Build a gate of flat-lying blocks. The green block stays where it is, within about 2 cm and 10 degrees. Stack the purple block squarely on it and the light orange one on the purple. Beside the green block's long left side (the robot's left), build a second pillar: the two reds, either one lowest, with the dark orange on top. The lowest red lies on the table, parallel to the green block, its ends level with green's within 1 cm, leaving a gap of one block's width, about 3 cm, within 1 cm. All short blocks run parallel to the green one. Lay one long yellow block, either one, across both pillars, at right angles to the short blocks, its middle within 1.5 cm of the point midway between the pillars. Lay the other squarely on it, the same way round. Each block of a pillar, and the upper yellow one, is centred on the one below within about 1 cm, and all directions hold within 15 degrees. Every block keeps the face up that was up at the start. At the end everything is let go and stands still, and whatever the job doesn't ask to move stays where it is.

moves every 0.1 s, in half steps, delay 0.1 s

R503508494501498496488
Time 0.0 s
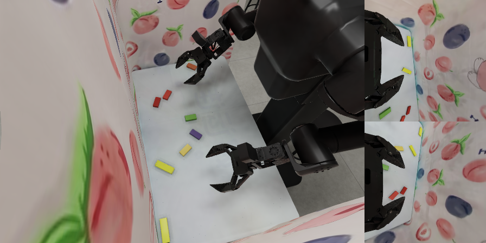C561 R494686408425559470461499592095e616614454 L517684300417555495492497600095e650616318

R506514487503496494488
R517540458509486483490e452524547
R529568434513476472494e424548552
R531576414518466468500
R532582410522468467500
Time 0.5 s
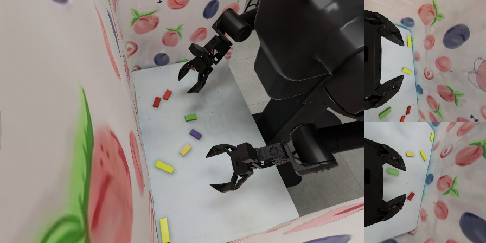C561 R502701398445577467448499586082e604623457 L517684300417555495492497600095e650616318

R526584405523468469500
R523584400523468471500
R521584402525468472500
R523584400527468472500
R518576408526470476500
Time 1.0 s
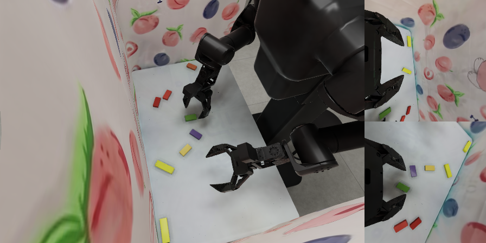C561 R515726377480596479426500568082e577641444 L517684300417555495492497600095e650616318

R515572413526472480500
R506546440518482489500
R498520463509490495500
R496508487e471500489
R499502496e482500501
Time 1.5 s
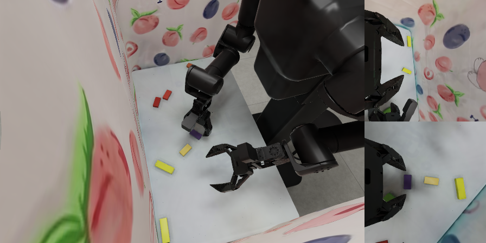C561 R519737364494599490418501557082e560647427 L517684300417555495492497600095e650616318

R491500505
R496500501
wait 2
R500510500500504500500
R502522502500506500500
R506528503
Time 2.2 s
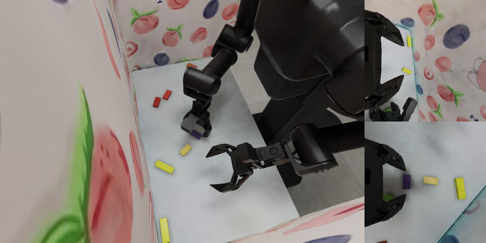C561 R517739364492599490419500558082e558647427 L517684300417555495492497600095e650616318

R506530501
R504522501
R502512498
R500504498500500500464e482498509
R500500498500500500464e482498511
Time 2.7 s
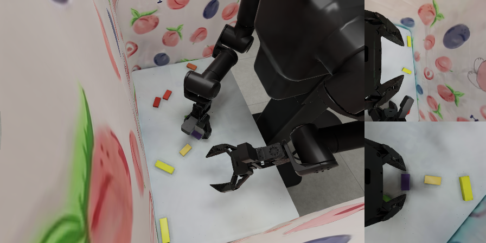C561 R519744364494599490419501559078e558647427 L517684300417555495492497600095e650616318

R491500507502500502469
R496498501500500500485
R500482500500500500487
R502464500500500500487
R501462496498500500487e492498511
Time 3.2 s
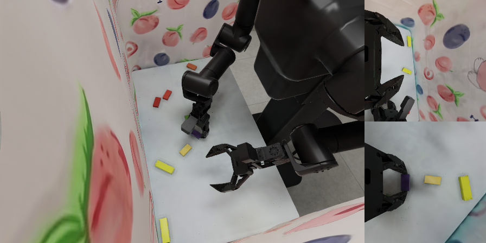C561 R518740365493599491419499559061e556647428 L517684300417555495492497600095e650616318

R503468496e490498510
R493482505
R494492499
hold
hold
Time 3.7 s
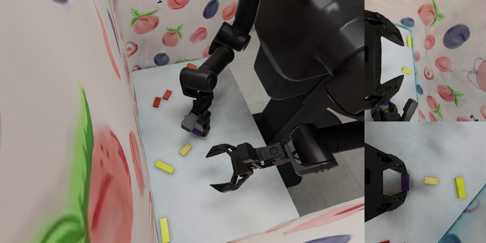C561 R518736365493599490419500559061e556647429 L517684300417555495492497600095e650616318

hold
hold
hold
hold
R499494508500496500490
R498490514500490500490
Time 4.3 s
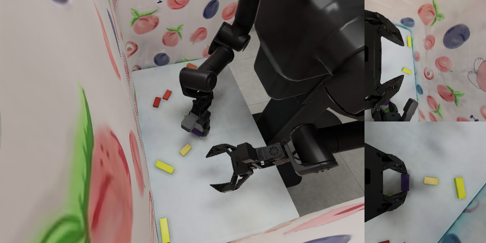C561 R518736365493599490419501558061e552645433 L517684300417555495492497600095e650616318

R490490537500466500490
R482490560502444502490
R463494587503432507490
R462498593503426507490
R461506597505428507490e367394579
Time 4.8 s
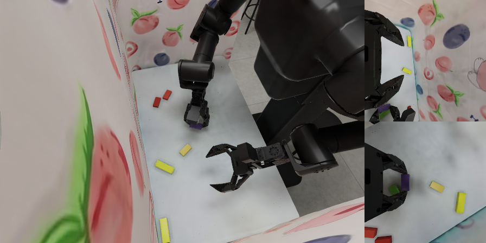C561 R517734377500599486401502514060e533636448 L517684300417555495492497600095e650616318

R461510589503434505490e395402555
R467514563503458505490
R477518539503478505490
R496518511502490500490
R499516506
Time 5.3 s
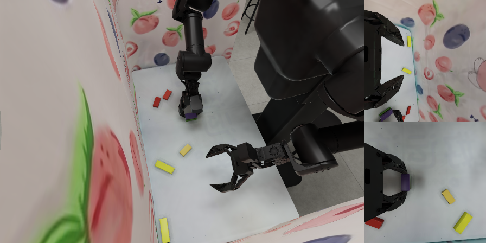C561 R512738390502599489402500480060e516622458 L517684300417555495492497600095e650616318

R500508498
R502504498
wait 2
R504500499
R504500499
hold
R502500498498500500514
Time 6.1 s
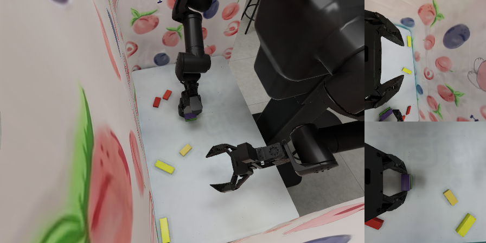C561 R512739390502599489402500480060e516622457 L517684300417555495492497600095e650616318

R502500498498500500514
R502500502500500500511
R500500502500500500505
hold
hold
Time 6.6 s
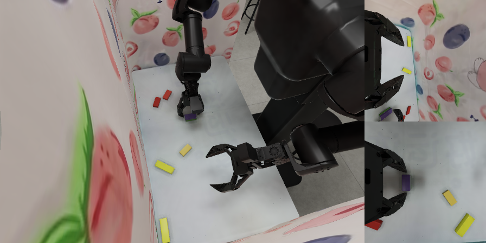C561 R512739390503599488402500480073e516622458 L517684300417555495492497600095e650616318

hold
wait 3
R497492504502506500500
R495484507502512500500
R481474517502534500500
R472466532502554500500
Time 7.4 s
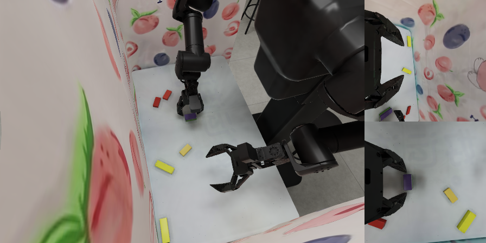C561 R510736391501599489400500492073e519623459 L517684300417555495492497600095e650616318

R467478541502566500509
R466494547502572498509
R467504551505576497508
R472508548505576495500
R474510544501576494500
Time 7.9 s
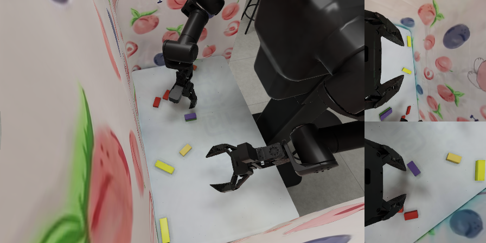C561 R499733403494600494415498553082e533629462 L517684300417555495492497600095e650616318

R474512544501576494500
R474514546501578494500
R475512540499578494500e539528472
R475512540499576494500e524518476
R465512549501576494500
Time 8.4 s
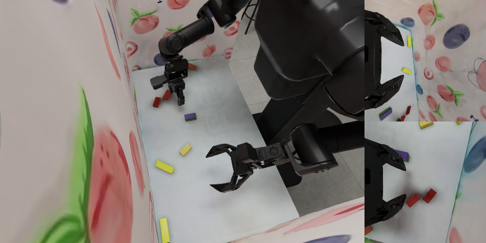C561 R490735415495600500468499595082e545638456 L517684300417555495492497600095e650616318

R466510543499576494500
R467510539497576493500
R470510535497570495500
R472508532497564495500
R483506517496542497500e501502494
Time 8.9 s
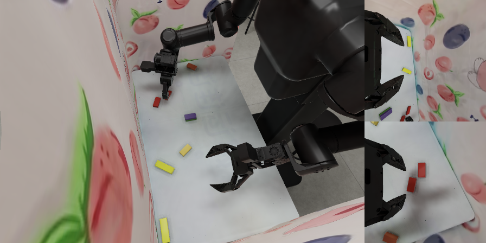C561 R481737426500600501531499595082e548642449 L517684300417555495492497600095e650616318

R491502507496522499500e499498506
R497500508500508500500
R503502505
hold
hold
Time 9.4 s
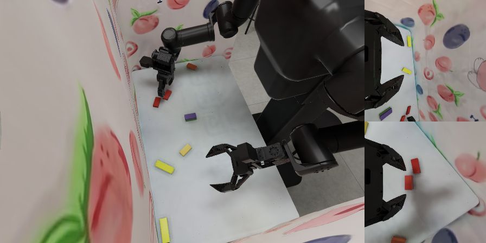C561 R480737427500600500540500592082e549642448 L517684300417555495492497600095e650616318

hold
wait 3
R500512500
R498524502
R500530502
R498528502
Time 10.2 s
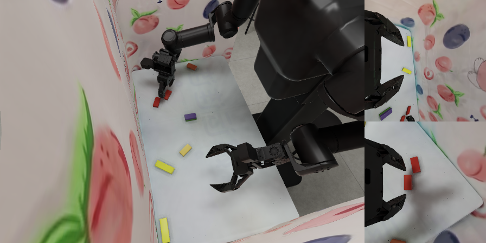C561 R480741427500600500541500591082e548642448 L517684300417555495492497600095e650616318

R498520502
R498512502
R496504501500498500464
R498500502500498500464e492494511
R498498502500500500469
